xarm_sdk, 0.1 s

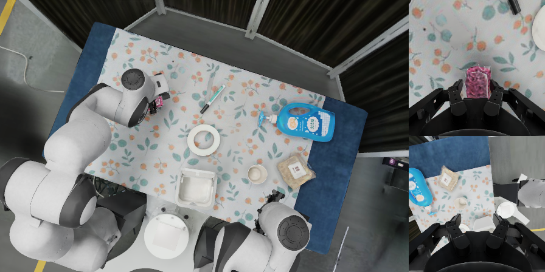R 335 -248 322, 2 2 -100, -100 5 -2, 72. L 530 266 64, 2 -1 -100, -71 -70 0, 59. Camera 370 -30 1372, 9 4 -100, 42 -91 0
right.set_servo_cartesian([335.4, -248.1, 321.9, -178.8, 1.2, -93.0])
right.set_gripper_position(717)
left.set_servo_cartesian([529.5, 266.3, 63.9, -179.8, -1.0, -45.5])
left.set_gripper_position(593)

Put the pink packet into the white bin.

right.set_servo_cartesian([327.9, -212.6, 331.9, -183.7, 4.3, -101.9])
right.set_gripper_position(450)
left.set_servo_cartesian([491.3, 244.5, 115.2, -182.3, -7.6, -49.7])
left.set_gripper_position(192)
